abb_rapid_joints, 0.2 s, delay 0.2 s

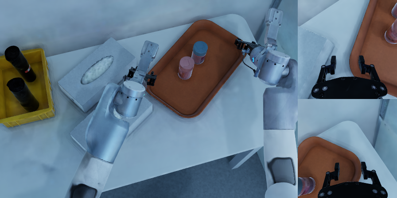R joints 32 18 9 -76 38 58 -22, 629 -434 95, 73 -16 -66, -37 -91 -18, 46. L joints -45 -4 41 -70 -26 60 12, 605 -69 87, 65 -30 -70, -52 -85 -12, 45. Camera 97 38 1049, 39 -9 -92, -24 -97 0
T_ROB_R: MoveAbsJ [32.1,17.7,8.9,-75.6,37.7,57.6,-22.0], vmax, fine, tool0;
T_ROB_R: g_MoveTo 45.8;
T_ROB_L: MoveAbsJ [-44.9,-4.0,41.1,-69.5,-25.7,60.4,12.4], vmax, fine, tool0;
T_ROB_L: g_MoveTo 45.5;

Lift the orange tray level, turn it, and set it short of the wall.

T_ROB_R: MoveAbsJ [33.9,20.0,6.4,-71.8,42.1,56.3,-24.9], vmax, fine, tool0;
T_ROB_R: g_MoveTo 45.1;
T_ROB_L: MoveAbsJ [-48.2,-4.2,44.2,-66.3,-32.7,60.2,15.7], vmax, fine, tool0;
T_ROB_L: g_MoveTo 45.4;
